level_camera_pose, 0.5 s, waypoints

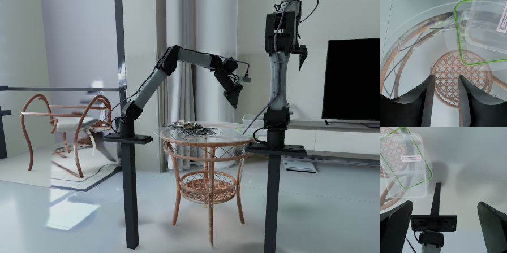R 435 -53 1153, 15 88 44, 95 -2 -30, 87. L 234 131 1321, 62 78 5, -2 7 -100, 31. Camera 252, 0 18 98, 100 0 0
R609487538515588544595498470087 L559533580562578505498507400031

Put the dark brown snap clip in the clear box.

L511534592557575533543507410032
